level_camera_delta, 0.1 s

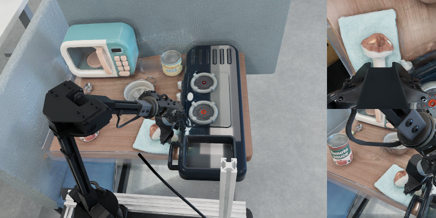R -73 709 456, -9 98 20, 48 -13 87, 38. Camera 744, -10 79 60, 99 13 0

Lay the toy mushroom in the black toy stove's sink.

R500510498499501501497
